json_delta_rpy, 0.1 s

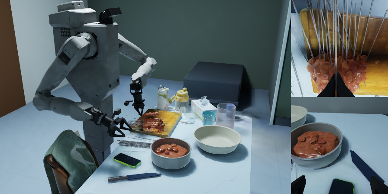R 381 -349 189, 94 -1 -34, -1 -100 2, 89. L 303 68 116, 17 1 -99, -7 100 0, 2. Camera 976 -1648 915, -33 88 -34, 94 35 0

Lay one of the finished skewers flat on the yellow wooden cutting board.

{"left": {"position": {"x": 1.0, "y": -0.2, "z": 1.9}, "grip": 0.00}}
